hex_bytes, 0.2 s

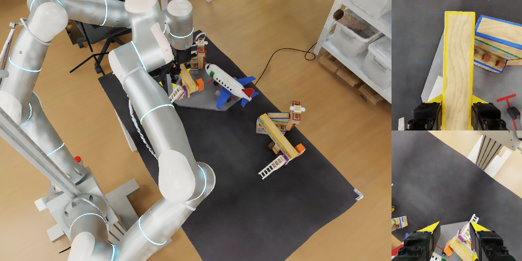R -103 952 765, 15 99 -3, -92 15 35, 46. L -59 1152 993, 0 100 0, 90 0 44, 32. Camera 1260, 0 87 50, 100 0 0

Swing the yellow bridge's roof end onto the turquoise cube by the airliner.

8008008008008008007248058877F97F180467FA1B
